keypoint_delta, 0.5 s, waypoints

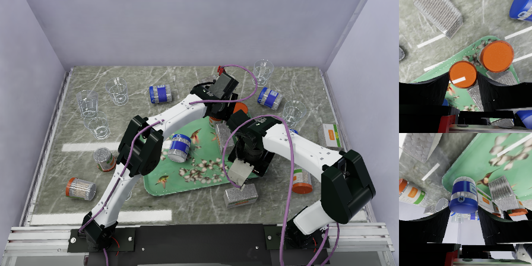R 204 869 446, 9 99 14, -86 0 52, 70. L 84 884 620, 21 78 59, 95 0 -33, 67. Camera 962, 2 86 51, 100 -2 0

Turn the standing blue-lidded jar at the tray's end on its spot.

R501500501465500520535500479 L500501499517500494481500506
